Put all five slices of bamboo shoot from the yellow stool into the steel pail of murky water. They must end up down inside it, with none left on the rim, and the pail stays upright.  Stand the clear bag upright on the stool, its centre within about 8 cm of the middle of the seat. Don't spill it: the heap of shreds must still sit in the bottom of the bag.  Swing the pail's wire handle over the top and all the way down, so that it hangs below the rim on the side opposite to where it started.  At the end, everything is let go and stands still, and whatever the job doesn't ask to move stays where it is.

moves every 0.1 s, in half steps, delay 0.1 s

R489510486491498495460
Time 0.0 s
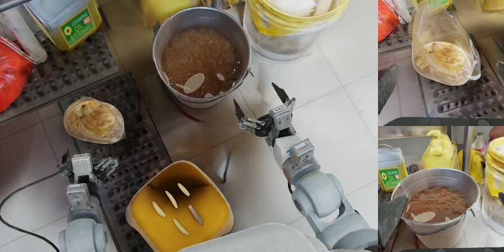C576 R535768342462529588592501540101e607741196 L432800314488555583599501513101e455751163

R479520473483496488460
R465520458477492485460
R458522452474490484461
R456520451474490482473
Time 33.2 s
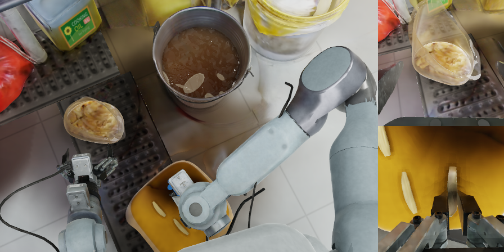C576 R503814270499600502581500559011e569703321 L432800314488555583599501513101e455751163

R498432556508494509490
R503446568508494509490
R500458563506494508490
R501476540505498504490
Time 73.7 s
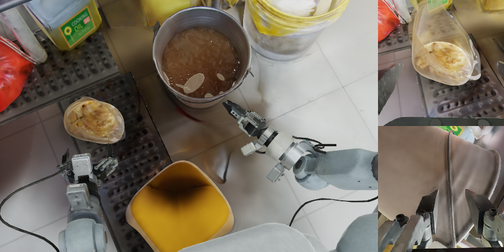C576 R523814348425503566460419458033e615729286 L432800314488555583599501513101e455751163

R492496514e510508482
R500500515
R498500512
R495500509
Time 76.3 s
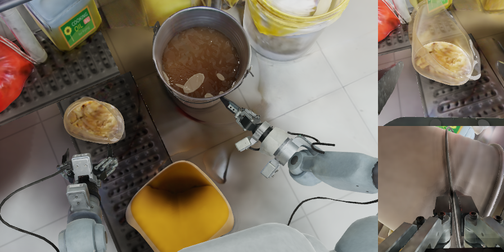C576 R520813351426503567466412467007e617732280 L432800314488555583599501513101e455751163

R487460488478500525500e524494476
R489456488475500528500e525494474
R492452493474502530500
R493450496476502530500
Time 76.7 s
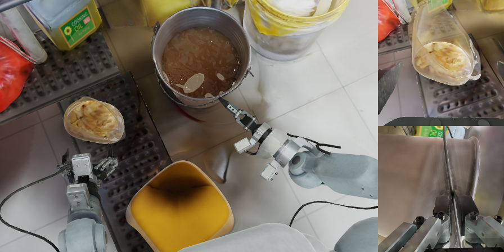C576 R518807348426502567482403484008e621730277 L432800314488555583599501513101e455751163

R494450498477500529500
R495450503475500528500
R496452507475502528500
R495450511477502529500
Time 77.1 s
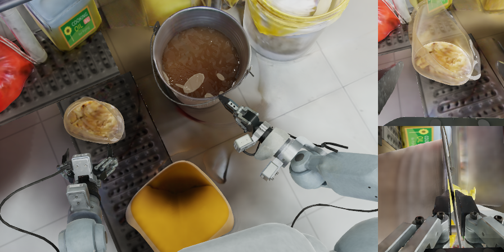C576 R517798348426500567503400503008e625727275 L432800314488555583599501513101e455751163

R497454511475500528500
R498456514475500528500
R497470510487500515500
R496486505
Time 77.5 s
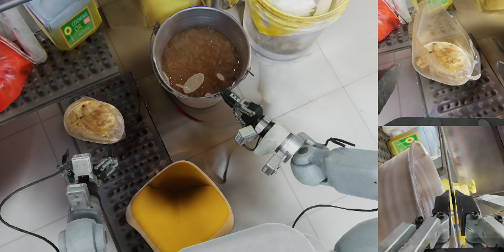C576 R517791350427499568521404521008e628724275 L432800314488555583599501513101e455751163

R498496499
hold
hold
hold
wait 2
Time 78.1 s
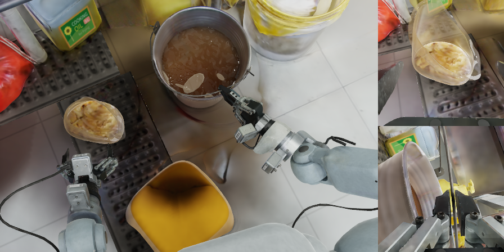C576 R517789351427498568522405521008e628723275 L432800314488555583599501513101e455751163

hold
hold
R503486505488500513500
R505472512476500524500
R507466517474500525500
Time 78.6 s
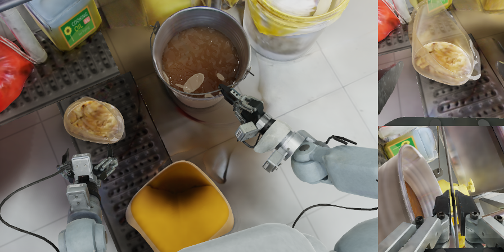C576 R517788351427498568528408527008e629722275 L432800314488555583599501513101e455751163

R509466519474500525500
R511466524475500526500
R513468527475502526500
R514472529474502525500
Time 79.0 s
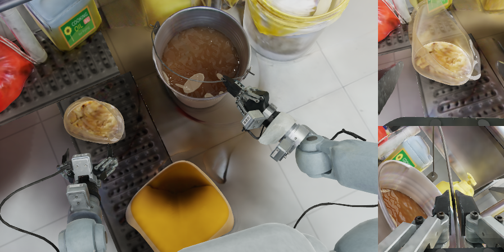C576 R519781355427498569545422544008e631719275 L432800314488555583599501513101e455751163

R516474530474500525500
R517476532476500524500
R517480532476502524500
R519484533474502524500
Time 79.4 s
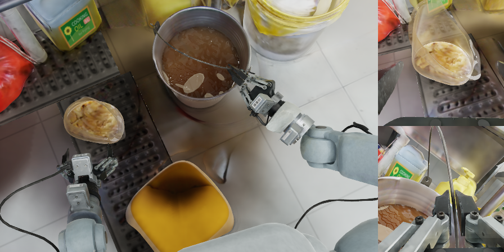C576 R522777361428497570558443558008e633716275 L432800314488555583599501513101e455751163

R519486533474500524500e506496493
R521490535474502524500e505502491
R523494536474502525500
R521498534474502525500
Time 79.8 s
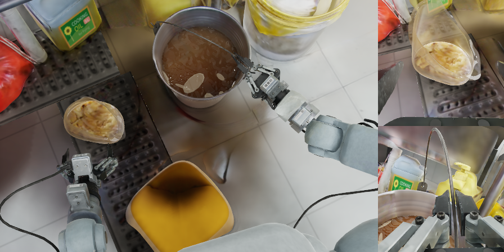C576 R525774366429498570566465566008e634715274 L432800314488555583599501513101e455751163

R523502536474502524500
R523506536474502524500
R523508536474502524500e496520486
R519510533474502524500e496528480
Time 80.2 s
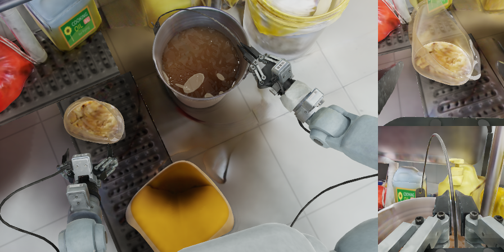C576 R529774374430499571571496570008e633715275 L432800314488555583599501513101e455751163

R520514531474504524500
R520516531474504524500
R520520531474504525500
R519522529472502525500e488532484
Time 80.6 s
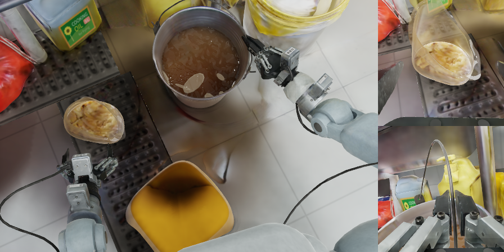C576 R532776380431500573571523567008e632719273 L432800314488555583599501513101e455751163

R517526526472502523500e487536479
R518526524474504525500
R516528524474504525500
R515530521472504523500
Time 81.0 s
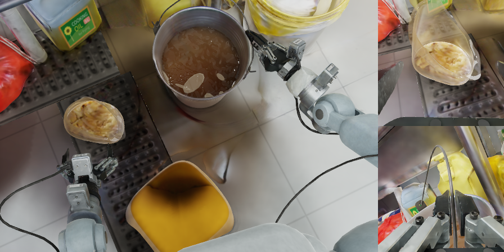C576 R535780385432502573565549558008e629725271 L432800314488555583599501513101e455751163

R513530519472504525500
R512530516474504525500
R510532516474504525500
R509532513472504525500
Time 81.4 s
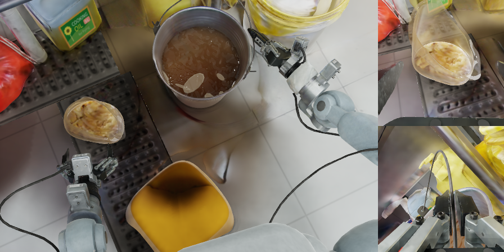C576 R537785389433504574554571545008e626729271 L432800314488555583599501513101e455751163

R509532511474504525500
R508530507474504525500e481528488
R509532505474504525500e483526487
R510532503473506527500
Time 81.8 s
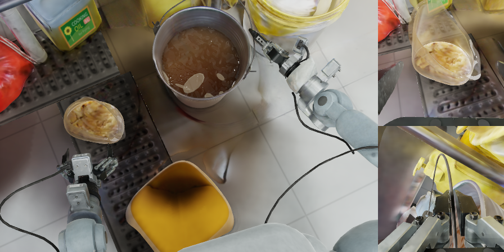C576 R538790391434506575540587528008e623733270 L432800314488555583599501513101e455751163

R510534501473504527500
R509534498474504525500
R509534498472504525500
R505532497472504525500
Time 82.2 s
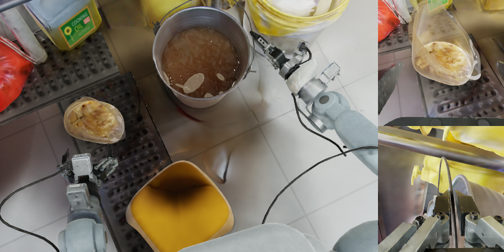C576 R539796391435508575521597509008e620737268 L432800314488555583599501513101e455751163

R506530495474506525500
R504532493474506525500
R504534493474504525500
R502532494473504527500
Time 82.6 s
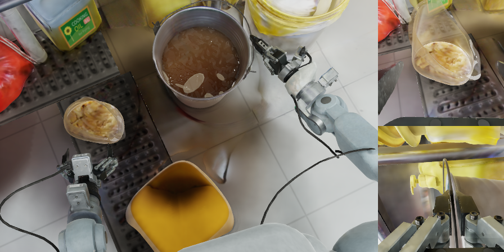C576 R540801391436510576502599489008e618739267 L432800314488555583599501513101e455751163

R502530494473506527500e482522484
R501518496483504514500e489514486
R501514496486502512500
R499514496484504518500
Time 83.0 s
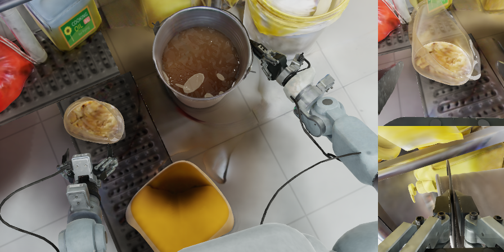C576 R540805390436512576488596475007e615742265 L432800314488555583599501513101e455751163

R499518496485504516500
R498520493483502516514
R500516494483502516514
R498518493483504516511e483520480
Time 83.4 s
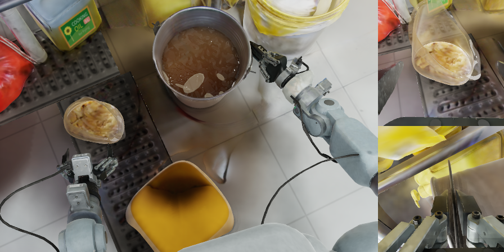C576 R539807389436513576474589463015e614744264 L432800314488555583599501513101e455751163

R498514493488502511500e480522477
R501506496496502507500
R504504501
R502506501
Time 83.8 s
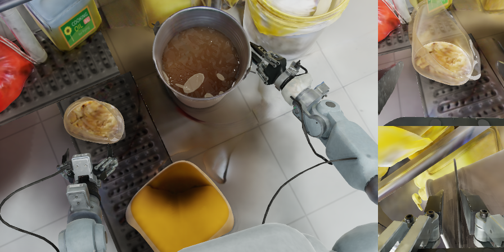C576 R539809388436513576468585458021e611746261 L432800314488555583599501513101e455751163

R502504499
hold
hold
R521492479
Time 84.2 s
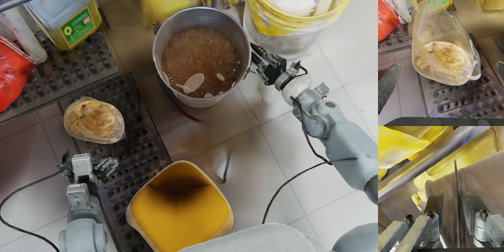C576 R539809388436513576468585458021e612746260 L432800314488555583599501513101e455751163

R540484458
R538488463
R538470470e532486455
R549448471e543476446
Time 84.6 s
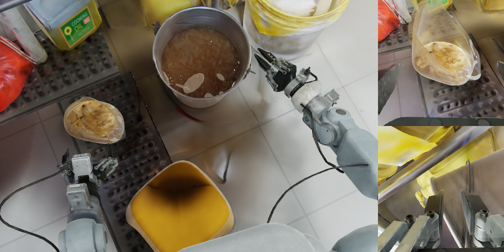C576 R546807382436513576468585458021e618743255 L432800314488555583599501513101e455751163

R556446473
R540454477
R517478484
R502494492e500502485
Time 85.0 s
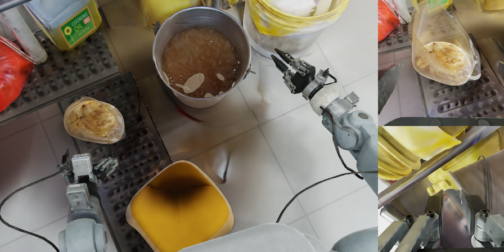C576 R555797378437513576467585458021e626738248 L432800314488555583599501513101e455751163

R497502495e495508488
hold
hold
hold
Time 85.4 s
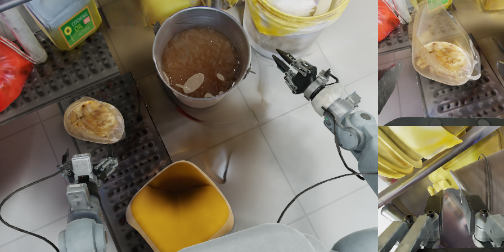C576 R556797377436513576467585458021e626738247 L432800314488555583599501513101e455751163

hold
L491500510501508504460
L480502519502516507460
L464504529503524511469
L456506535502530513488e391486528
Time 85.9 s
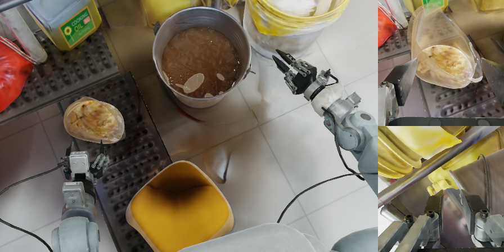C576 R556797377436513576468585458021e626738246 L430800317494554584600504504068e448751164

L451506537502532515500e387482535
L456508535502530515500
L473508521502518509500
L474508515500514506500
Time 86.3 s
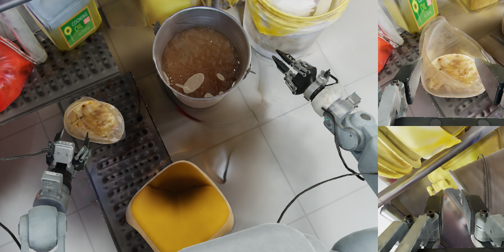C576 R556797377436513576468585458021e626738246 L423801324506552585598513485061e430748170

L480508517500518506500
L473504521502516509500
L481506515500512506500
L487504509499508504500
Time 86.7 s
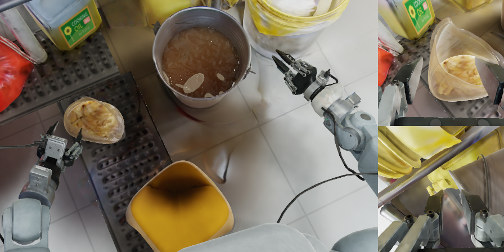C576 R556797377436513576468585458021e626738246 L419801328514551585594518473061e421746175

L488502507501506502500
L489502509501508502500
L487506509499508504500
L486502511501508504500
